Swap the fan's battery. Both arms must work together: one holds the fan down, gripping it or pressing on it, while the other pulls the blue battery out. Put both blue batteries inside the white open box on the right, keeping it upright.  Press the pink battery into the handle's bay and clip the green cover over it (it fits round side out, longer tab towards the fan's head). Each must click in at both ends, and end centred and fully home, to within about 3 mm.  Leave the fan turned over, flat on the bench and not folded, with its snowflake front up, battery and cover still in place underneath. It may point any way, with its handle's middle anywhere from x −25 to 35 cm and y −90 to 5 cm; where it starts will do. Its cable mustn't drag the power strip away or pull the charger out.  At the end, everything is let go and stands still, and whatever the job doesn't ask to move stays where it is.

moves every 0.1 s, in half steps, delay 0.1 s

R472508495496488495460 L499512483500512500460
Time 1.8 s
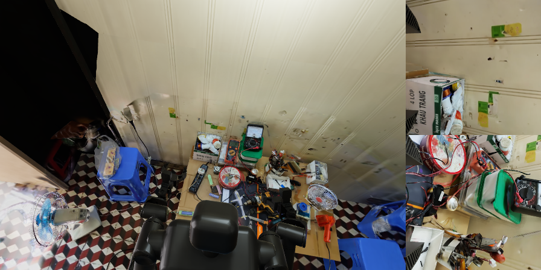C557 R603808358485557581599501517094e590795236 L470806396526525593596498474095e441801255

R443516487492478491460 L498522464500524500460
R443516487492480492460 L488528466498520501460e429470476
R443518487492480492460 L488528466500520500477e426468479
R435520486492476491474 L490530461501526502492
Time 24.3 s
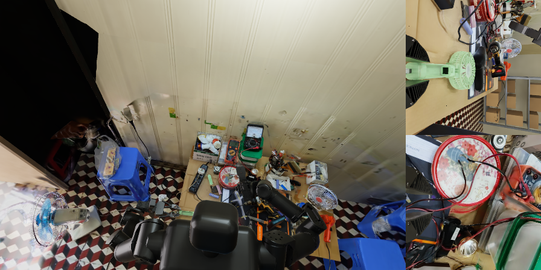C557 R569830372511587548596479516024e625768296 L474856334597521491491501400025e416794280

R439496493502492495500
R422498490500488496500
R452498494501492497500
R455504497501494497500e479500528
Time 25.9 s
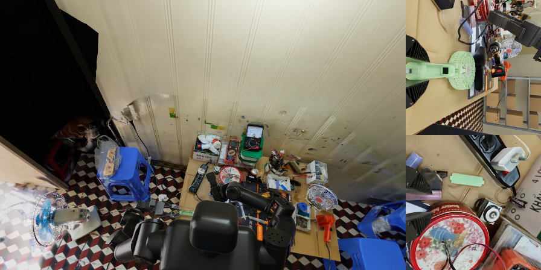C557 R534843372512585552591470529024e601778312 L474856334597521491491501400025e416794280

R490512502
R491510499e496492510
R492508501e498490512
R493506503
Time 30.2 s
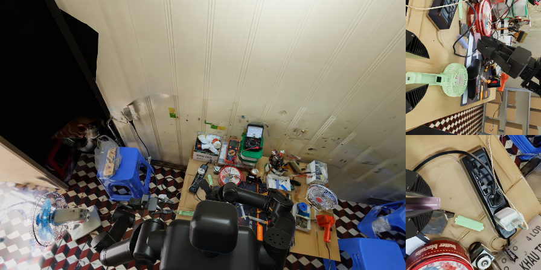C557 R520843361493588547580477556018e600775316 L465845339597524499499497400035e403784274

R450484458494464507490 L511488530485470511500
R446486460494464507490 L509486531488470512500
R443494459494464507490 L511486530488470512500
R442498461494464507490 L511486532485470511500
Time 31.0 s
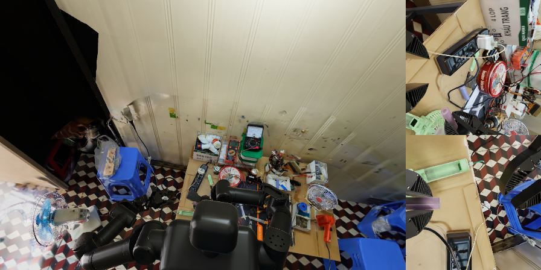C557 R497842343464590524540492591018e594771323 L467841355582544536548481414034e390766267

R452512473495472504490e470502511 L504492531489474509500
R459506476495478504490 L509488520492484508500
R470506485497482503490 L509488516494488507500
R468506485497482503490 L505492517492484506500
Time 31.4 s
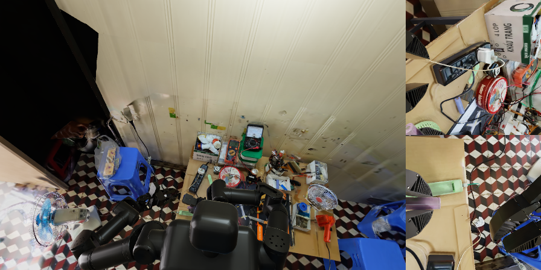C557 R489845338458590514525497597018e589771325 L468839360574551544561479424034e388764267

R469506483497484503490 L507490517493486505500
R474504489499486503490 L504492516495488504500
R482502494501490502490 L505492511499492503500
R488504498 L505494513499492503500
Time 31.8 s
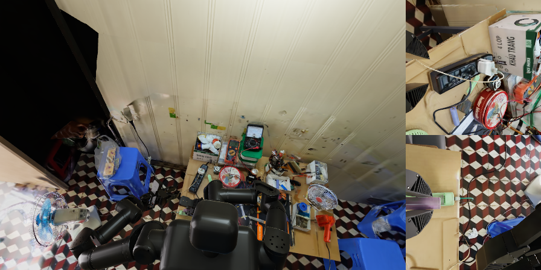C557 R484846334455589507515499599018e586769327 L469839363567556548569477431034e388763268

R491508499500498500490 L504494514495490504500
R490508498498496501490 L505492513494490502500
R493508499 L505492513496492502500
R494508500e496508495 L504494514499492503500
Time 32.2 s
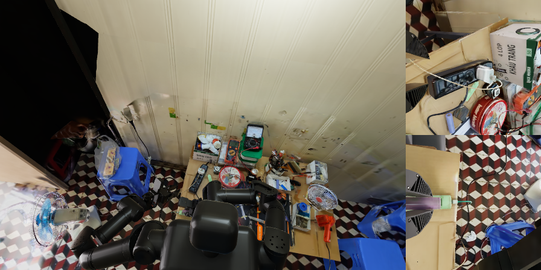C557 R483848333455589505512500599018e585769327 L469838365562559551574477436034e388764269

R493508499501498502490 L505494511499492503500
R492506497 L506496508496492502500
R496502500 L504496505
R496498500 L504496500
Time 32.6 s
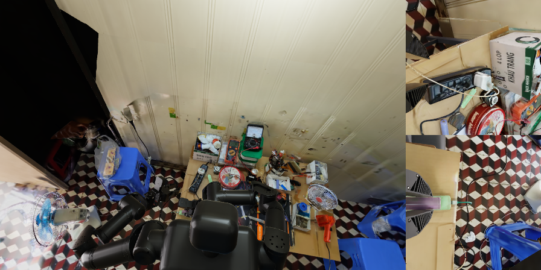C557 R482851333454589505511500599018e584770326 L469837368557562554578478442034e389766270

R496496502
R496496502
R496496502
R496496502
R496498502
R496498502
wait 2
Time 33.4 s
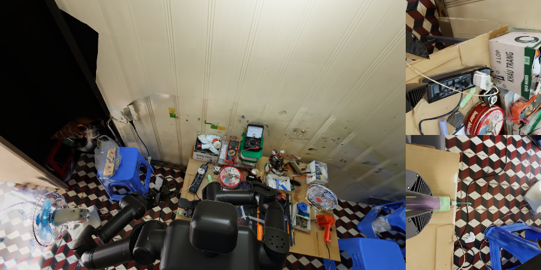C557 R482850333454589505511500599018e584771326 L470837368557562554578478442034e389766270

hold
R501504502
R501508502500498500490
R504514498
R504510498
R504510498
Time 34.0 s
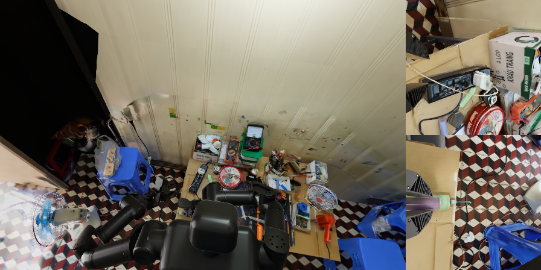C557 R481851334454588505510500599018e584771326 L470837368557562554578478442034e389766270

R502512499
R501514497
R500510496
R502510495
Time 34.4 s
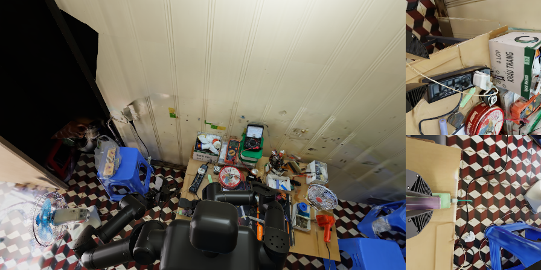C557 R482853334454589505510499599018e584771326 L470837368557562554578478442034e389766270

R502514495
R502516495
R502510495
R500510496e498514490
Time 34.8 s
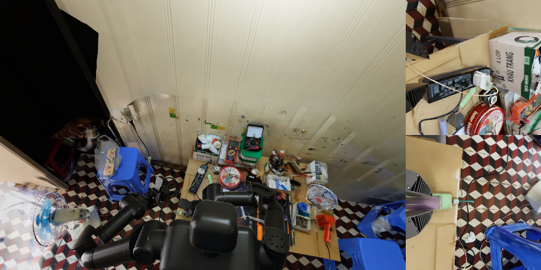C557 R482855334454589505510499599018e584772326 L470837368557562554578478442034e389766270

R501514497e500516489
R500512496
R503510497
R503510497
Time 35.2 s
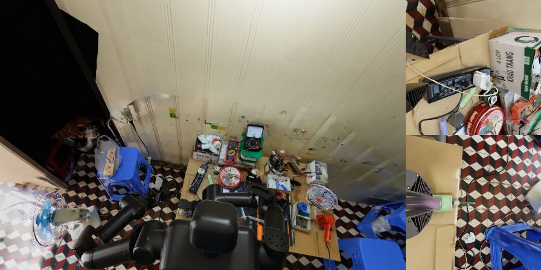C557 R481857334454588505510499599018e584773324 L470837368557562554578478442034e389766270

R503510497
R503510497
R502510495
R503512497
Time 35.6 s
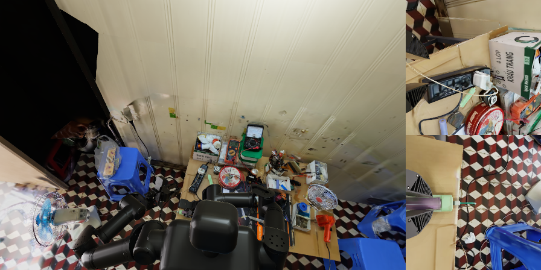C557 R481858334453588505510500599018e583774324 L470837368557562554578478442034e389766270

R500500500
R500500500500500500490
hold
hold
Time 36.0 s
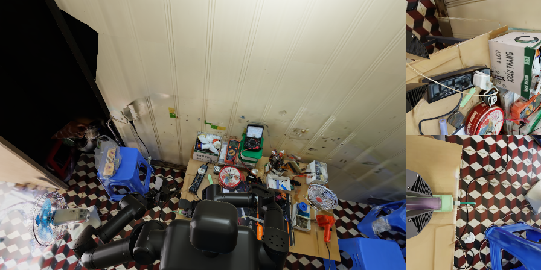C557 R481857334453588505510499599018e583774324 L470837368557562554578478442034e389766270

hold
hold
R501502497500500500514
R501502497500500500508
R501502497500500500505
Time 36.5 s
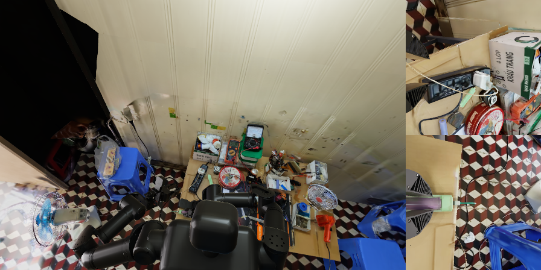C557 R481858334453588505510499599021e583774324 L470837368557562554578478442034e389766270

hold
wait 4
R500476500
R500454500
R511442515500502500506
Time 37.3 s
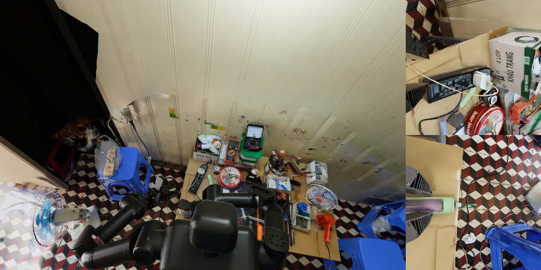C557 R481857333454588505510500599025e584774324 L470837368557562554578478442034e389766270

R527446523499504498506
R543460534501508497505
R551470537501508497500e543490493
R558478539498510496500e544490490
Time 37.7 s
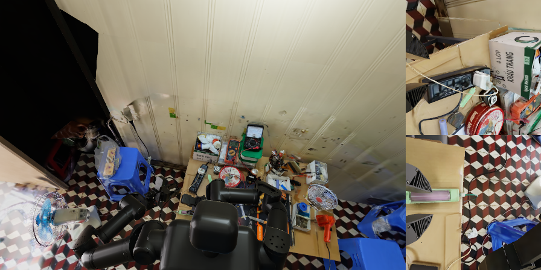C557 R488846338455589506514500599030e589769326 L470837368557562554578478442034e389766270

R555480538499510498500
R559486538498510496500
R560486540498510496500
R537490526
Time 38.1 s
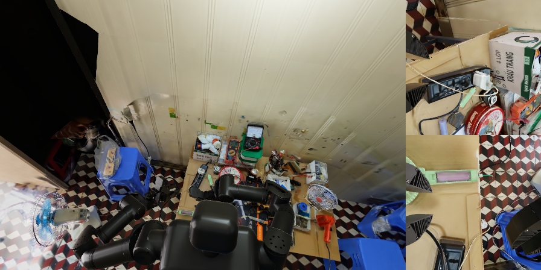C557 R499844345458590508520500598030e597767324 L470837368557562554578478442034e389766270

R537496526501506497500
R550500531499508498500
R564500543498510496500
R540500527501506497500
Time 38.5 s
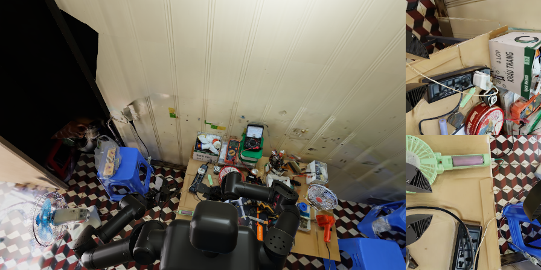C557 R510843351460591510526501597030e604763322 L470837368557562554578478442034e389766270

R537504526501506497500
R541508524498506496500
R546508531498508496500
R534506523499506498500e515500489
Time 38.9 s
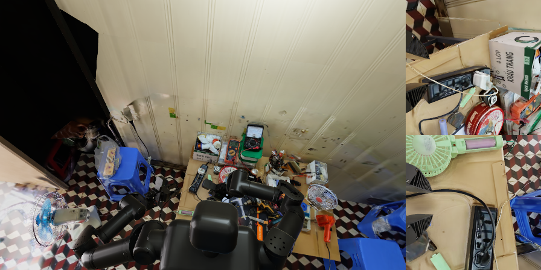C557 R519844357463592511530501595030e609761321 L470837368557562554578478442034e389766270

R529504518e512504488
R515502509
R510506509500504500500
R508512508
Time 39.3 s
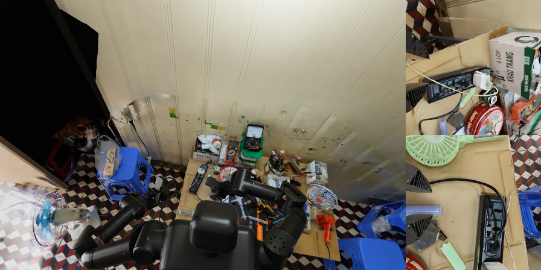C557 R523845360464592512532500595030e611761319 L470837368557562554578478442034e389766270

R509512507
R508512503
R508510503
R508510503499502498500
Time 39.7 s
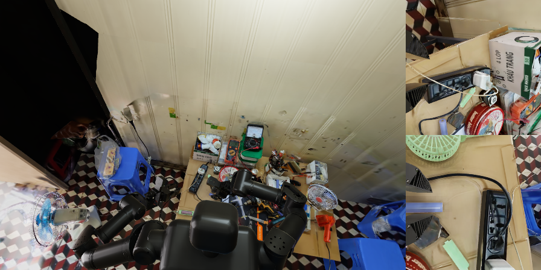C557 R525847361464592513533500594030e611761319 L470837368557562554578478442034e389766270

R508510503
R504508500
R500504500
hold
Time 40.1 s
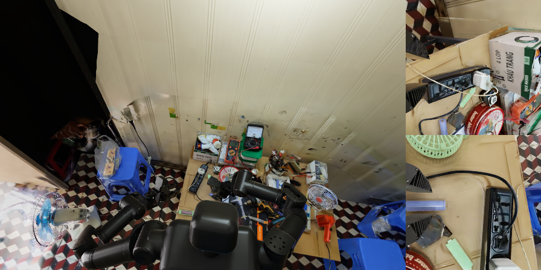C557 R526849361464593513534500594030e611761318 L470837368557562554578478442034e389766270

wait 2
R499518503
R499532503
R499536498
R500522500
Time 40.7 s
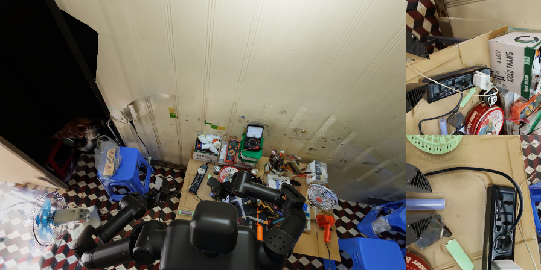C557 R526853362464592513534500594030e611763318 L470837368557562554578478442034e389766270

R500516500
R500516500
R499518498
R499516498
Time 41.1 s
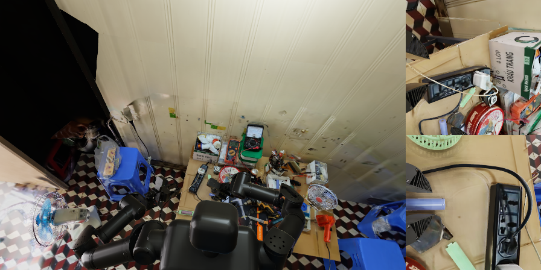C557 R526857362464593513534500594030e610764318 L470837368557562554578478442034e389766270

R500512500
R500510500
R500510500
R499510498
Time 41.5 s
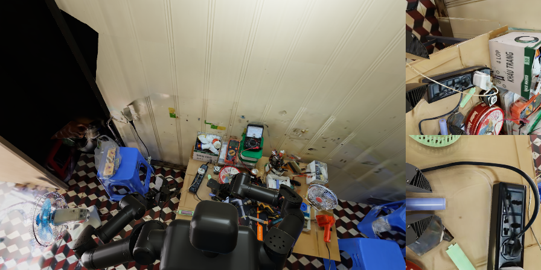C557 R526859362464593513534500594030e609765318 L470837368557562554578478442034e389766270

R499506498
R500504500
R500502500500500500469
R500502500500500500469
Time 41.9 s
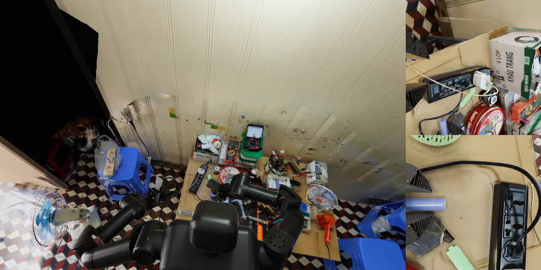C557 R526860362464593513534500594025e609766318 L470837368557562554578478442034e389766270

R499500498500500500479
R500500500500500500482
R500500500500500500482
R500500500500500500482
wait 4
R500470500
R500440500
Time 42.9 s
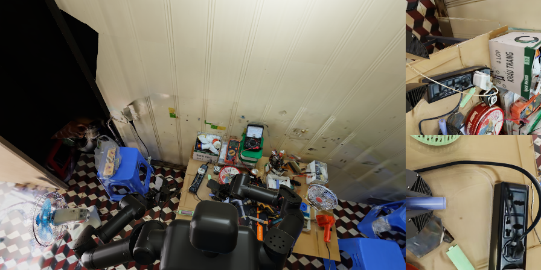C557 R526860361465593512534500594018e609765318 L470837368557562554578478442034e389766270

R498450510
R505452507503504501490
R516440496500508500490
R510448504
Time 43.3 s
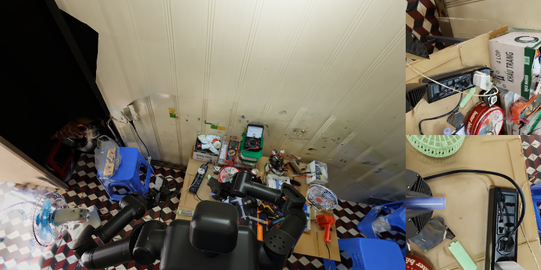C557 R527850361465593513536501593018e612762318 L470837368557562554578478442034e389766270

R518452501503510501490
R535446490500518500490
R536440493503520501490e531500472
R540446496503522501490e532498469 L518498507495490504500
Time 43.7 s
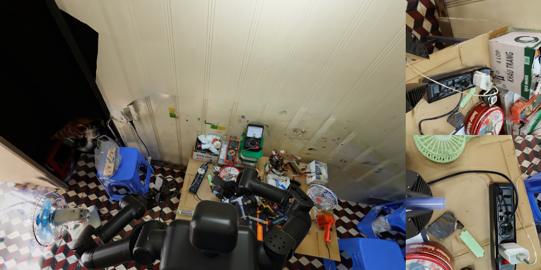C557 R531841359466593516543501590018e616760315 L470837368557562554578478442034e389766270

R548450495501524502490 L536496513492480508500
R546458502503520501490 L545488514493484505500
R551470509503522501490 L545488514493482505500
R561478511501528502490 L547488519492478508500
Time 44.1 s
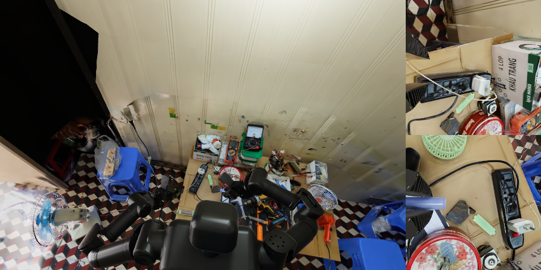C557 R542830358469592522559500581018e624758308 L475837370546568557587479455034e394774273

R553486512500524500490 L545488514493486505500
R553496517502522499490 L542488517495486504500
R561502522503526501490 L542492517492480508500
R561504520500524500490 L542492513493482505500
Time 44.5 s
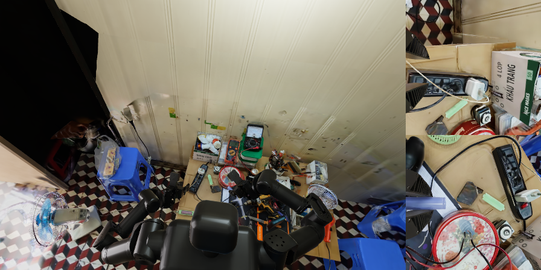C557 R551828361473592527570500571018e629756302 L481836373535573559593482467034e403785277

R558502519500524500490 L542490517493482505500
R564502523503526501490 L543494514490480507500
R561502522502524499490 L543492514493484503500
R561502520500524500490 L541494515493484505500e581534527
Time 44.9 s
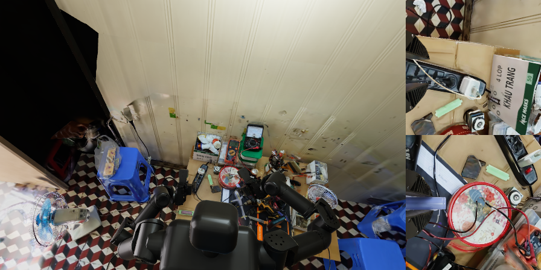C557 R566829365479592533583500555018e634753295 L490835375521579558598486484034e420796284

R564502523501526502490 L543496514491480508500e592532528
R561504522502524499490 L546494511492482506500
R561504520500524500490 L542498517493482505500
R566504522500528500490 L545502518492482506500
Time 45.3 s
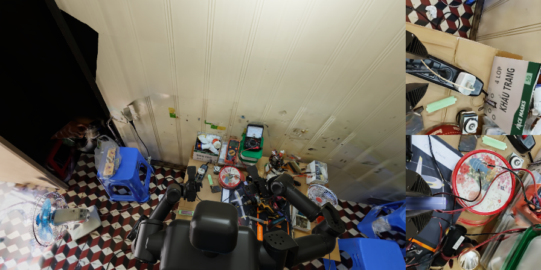C557 R578830369484592536592500540018e636751291 L498834378508583555600491499034e436801290

R563502521502526499490 L541502515493486505500e545500540
R558502519501524502490 L542506521495486504500e564502523
R568502521500526500490 L543514525494486507500
R563502521502524499490 L545516518492488501500e597500498
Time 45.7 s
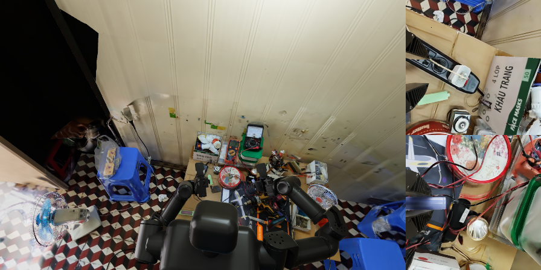C557 R590831373491592539597500523018e638749288 L506835382498585552599496511034e451803295

R561504520502522499490 L539524520492488501500
R567508519500524500490 L539526531496490506500
R562506519502522499490e501508491 L542522528496492506500
R563510517502520499490e500508489 L532522524495494504500
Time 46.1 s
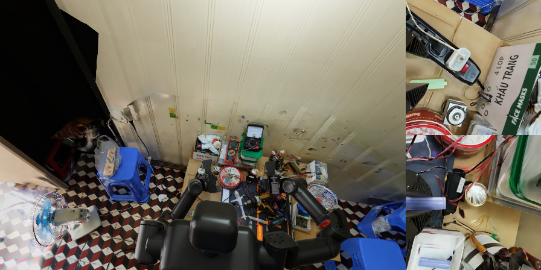C557 R603833377497592540600500506018e639749286 L515840387493587548598497519034e462801299

R565516514500518500490 L526526520497496503500
R565516514500516500490 L523524518500496504500
R541508509502510499490 L515514509e492486532
R534508508502506499490 L506510504
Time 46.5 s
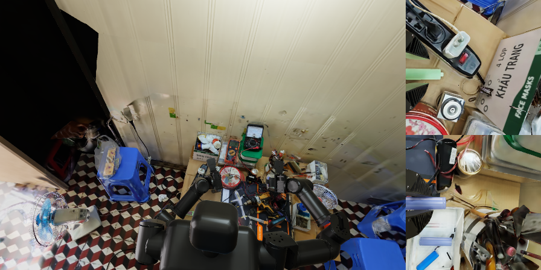C557 R614836379501592540600500496018e639750285 L519845390489588546597500523034e464798306

R534510508500506500490 L496514506
R535508507500508500490 L499514503
R526508504 L496510502e479490522
R522506506502504499490 L498508501e474488526
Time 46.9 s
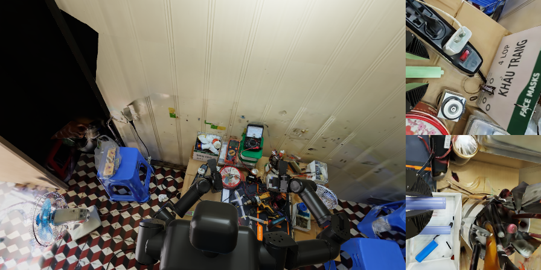C557 R620838380503592540600500491018e639750285 L521847391489588546597500523034e463797308

R519504503 L496506506
R516504502 L501506502
R514504503500502500490 L499506503
R513504501 L498506501e484490520
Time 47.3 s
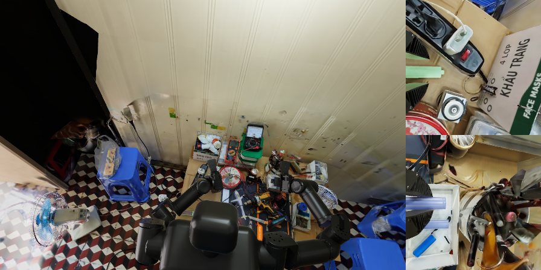C557 R624839381504591541599500489018e639750285 L521849391489588546597500523034e459796312

R512504502500504500490 L498504501e480488524
R512502502 L496502506
R505500502 L499502503
R503500501
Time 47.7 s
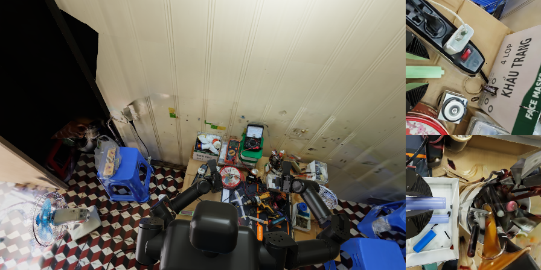C557 R626840381505591541599500487018e639750285 L521850391489588546597500523034e457795314

hold
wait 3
R501526508 L501522508
R500548515500502500490 L504538514500498500500
R496546506 L503532507
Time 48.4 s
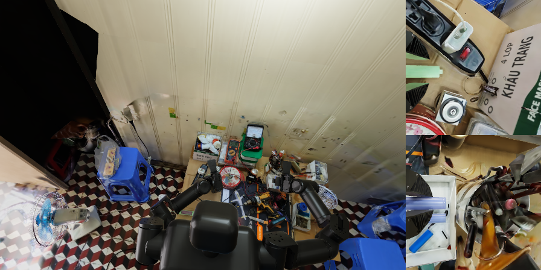C557 R627843382505591541599500487018e638751286 L521853392489588547597500523034e457794315

R499536503 L503520503e498490516
R503532501 L503516501e492490517
R499532498 L496514502
R499524498 L500512500
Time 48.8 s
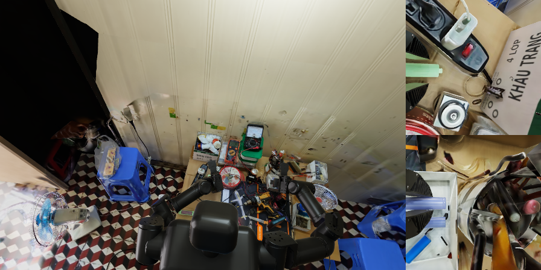C557 R627851383505591541599500486018e636756288 L521857393489588546597500524034e458793316

R499520498 L500510500
R500516500 L502506499
R500512500 L504504498e494490516
R498510501 L502506499e490488517
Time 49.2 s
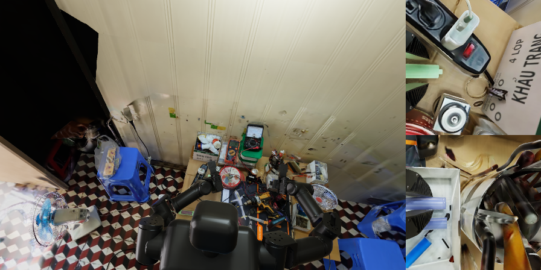C557 R627855383505591540599500486018e635757289 L521859393489588546597500524034e458793317

R500512500 L497506503
R500514500 L500508500
R500510500 L500506500
R497504499500502500514 L502504499
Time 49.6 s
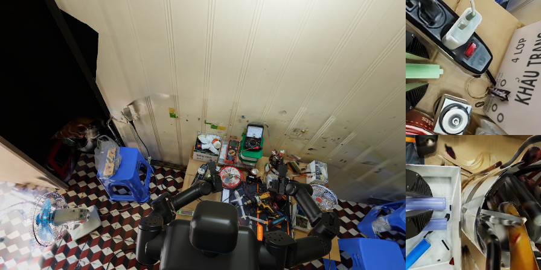C557 R627857383505591541599500486018e634758289 L521860393489588546597500524034e457792319

R498500501500502500507 L504502498e495490513
R498498501500500500505 L504502498500500500466e495490513
R498498501 L499498503501502502466
L497500499498500501477
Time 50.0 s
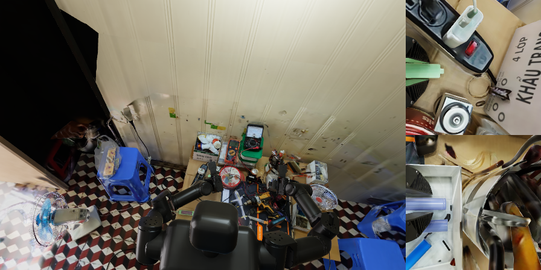C557 R627857383506591540599500485024e634759289 L521861393489588546597500524022e456791320

L497502499498500501480
L500502500500500500480
L500502500500500500480
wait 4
R500464494 L499472498
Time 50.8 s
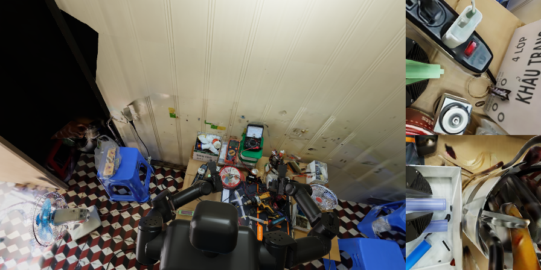C557 R627857383506591540599500486024e634759289 L521861393489588546597500524020e456790321

R498428486 L499442498
R502408488 L498426494501506497490
R500410489 L490428487501512497490
R498410490 L471440467502524499490
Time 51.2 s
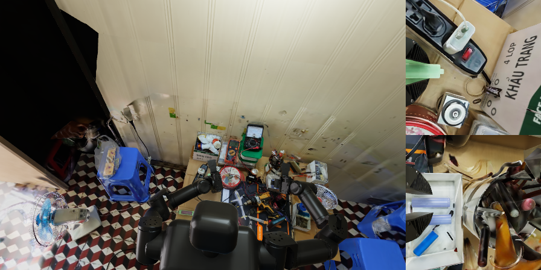C557 R626843380506592540599500485024e638752285 L520851391489589545598501521020e450789321

R498408490 L460444452503534497490e397480498
R500446496 L456456447502534499490e397474498
R503484501 L464458452502534499490
L478468464502524499490
